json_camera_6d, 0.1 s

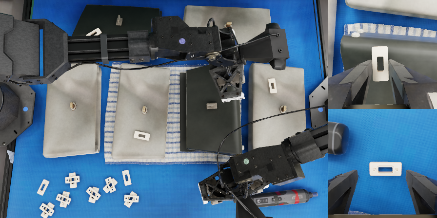R 164 205 721, 9 45 89, -97 24 -2, 52. L 165 -82 680, 40 15 90, 9 98 -20, 17. Camera 778, -1 -21 -98
{"right": {"position": [0.164, 0.205, 0.721], "rotation": [0.224, 0.860, -0.459, -0.970, 0.241, -0.022], "gripper": 0.052}, "left": {"position": [0.165, -0.082, 0.680], "rotation": [0.912, -0.158, -0.380, 0.086, 0.976, -0.199], "gripper": 0.017}}

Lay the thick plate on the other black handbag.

{"right": {"position": [0.160, 0.208, 0.732], "rotation": [0.218, 0.861, -0.459, -0.972, 0.232, -0.026], "gripper": 0.053}, "left": {"position": [0.171, -0.078, 0.704], "rotation": [0.918, -0.158, -0.364, 0.089, 0.976, -0.199], "gripper": 0.001}}
